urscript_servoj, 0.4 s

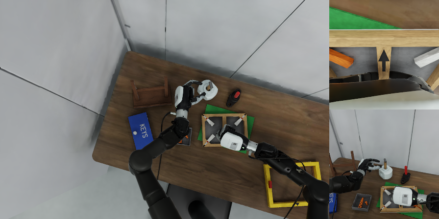R joints -60 -20 86 22 -81 -4 -19, 460 88 20, 41 13 -90, -28 96 1, 17, tips -54 133 169, -50 169 165, -38 120 98, -57 127 97, -78 130 93. L joints -49 48 -74 14 -72 -3 45, 604 255 118, 56 -83 -3, 83 55 7, 34, tips 62 124 172, 58 180 164, 42 123 105, 60 125 99, 80 126 100. Camera 303 350 1218, 14 4 -99, 27 -96 0
servoj([-1.0441, -0.3514, 1.4934, 0.3762, -1.4131, -0.0732, -0.3291]) # right
rq_move(209) # right
set_thumb([-0.054, 0.133, 0.169]) # right
set_index([-0.050, 0.169, 0.165]) # right
set_middle([-0.038, 0.120, 0.098]) # right
set_ring([-0.057, 0.127, 0.097]) # right
set_little([-0.078, 0.130, 0.093]) # right
servoj([-0.8621, 0.8383, -1.2902, 0.2363, -1.2554, -0.0554, 0.7784]) # left
rq_move(163) # left
set_thumb([0.062, 0.124, 0.172]) # left
set_index([0.058, 0.180, 0.164]) # left
set_middle([0.042, 0.123, 0.105]) # left
set_ring([0.060, 0.125, 0.099]) # left
set_little([0.080, 0.126, 0.100]) # left

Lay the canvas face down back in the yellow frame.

servoj([-1.0833, -0.3856, 1.4845, 0.3042, -1.3728, -0.1004, -0.2815]) # right
rq_move(255) # right
rq_move(147) # left
